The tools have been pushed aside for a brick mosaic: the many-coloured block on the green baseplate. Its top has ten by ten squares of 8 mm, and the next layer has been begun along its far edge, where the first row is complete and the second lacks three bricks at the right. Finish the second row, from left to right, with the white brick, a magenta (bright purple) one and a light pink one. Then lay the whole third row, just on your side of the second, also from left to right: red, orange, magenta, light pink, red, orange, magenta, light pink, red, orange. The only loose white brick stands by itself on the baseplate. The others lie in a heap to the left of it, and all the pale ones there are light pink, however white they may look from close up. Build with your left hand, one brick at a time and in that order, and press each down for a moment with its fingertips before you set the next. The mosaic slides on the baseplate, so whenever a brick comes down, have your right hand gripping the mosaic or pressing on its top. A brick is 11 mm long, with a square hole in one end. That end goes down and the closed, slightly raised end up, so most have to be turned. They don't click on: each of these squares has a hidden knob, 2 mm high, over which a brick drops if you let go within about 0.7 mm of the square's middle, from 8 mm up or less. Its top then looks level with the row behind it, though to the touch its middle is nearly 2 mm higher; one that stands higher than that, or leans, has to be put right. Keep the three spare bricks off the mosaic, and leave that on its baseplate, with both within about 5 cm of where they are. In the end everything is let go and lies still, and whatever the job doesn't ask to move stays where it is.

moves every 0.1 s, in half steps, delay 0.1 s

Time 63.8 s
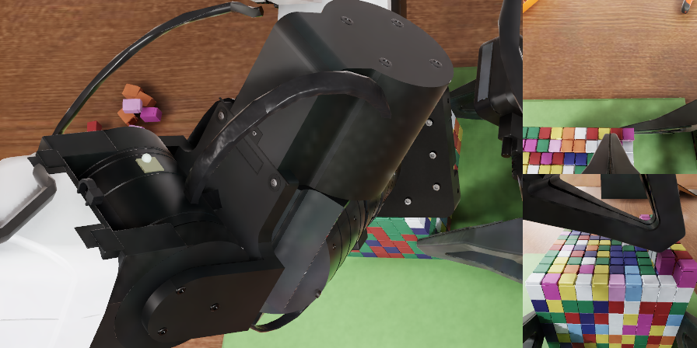C556 R457666335402514517517500598081 L458655341511568572599501484000

L505510495
L505510495
L505510495
L505508495
L505508495
L510464500504502491500
L513418503511502483500
L511410502511502483500
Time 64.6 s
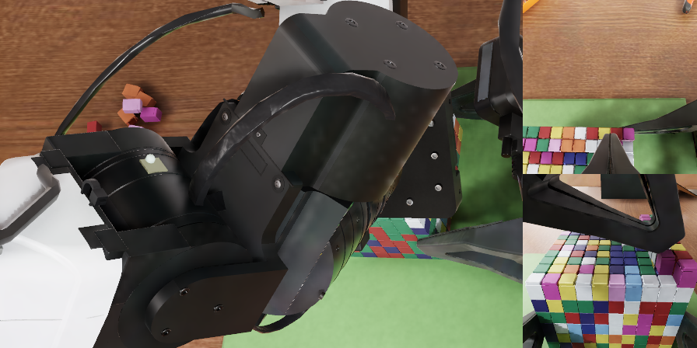C556 R457666335402514517517500598081 L457655341511569571599502484000

L513404505513500483500
L513414505510500488500
L511426504508498490500
L513448505508498490500
